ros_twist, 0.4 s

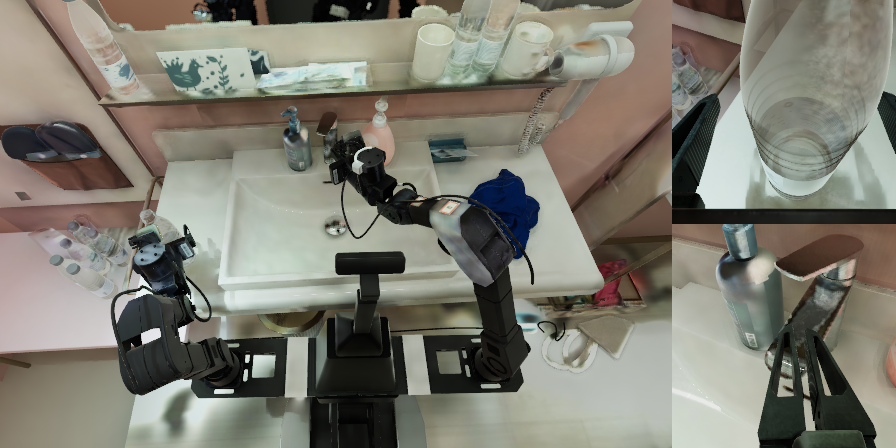R 448 42 214, 86 47 -21, 48 -88 -1, 6. L 265 459 126, 85 41 -32, 43 -90 1, 94. Camera -152 41 879, 51 1 -86, -1 -100 -1

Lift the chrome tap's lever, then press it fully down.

right_twist: {linear: {x: 0.044, y: 0.024, z: -0.012}, angular: {x: -0.01, y: -0.02, z: -0.01}}
right_gripper: {position: 0.005}
left_twist: {linear: {x: -0.049, y: -0.024, z: 0.029}, angular: {x: 0.00, y: 0.00, z: 0.00}}
left_gripper: {position: 0.095}
